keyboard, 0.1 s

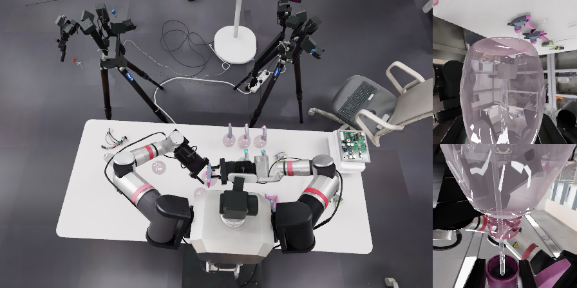R -29 1016 211, -100 -3 -8, 8 0 -100, 29. L -42 1112 216, 69 42 -59, 65 -1 76, 69. Camera 1386, 0 95 32, 100 0 0

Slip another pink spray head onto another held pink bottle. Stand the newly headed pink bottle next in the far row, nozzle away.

R> f1 x29 L> x40
